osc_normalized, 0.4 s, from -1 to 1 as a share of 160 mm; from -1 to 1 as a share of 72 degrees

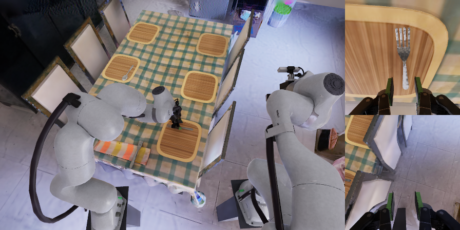R 347 -440 389, 48 0 -88, -1 -100 0, 39. L 419 -22 44, -9 -32 -94, 97 -24 -1, 40. Camera -157 43 1134, 51 -2 -86, -5 -100 -1

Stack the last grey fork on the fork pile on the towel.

[0.000, 0.000, 0.000, 0.000, 0.000, 0.000, 0.10, -0.002, 0.001, -0.002, 0.001, -0.002, -0.002, 0.10]
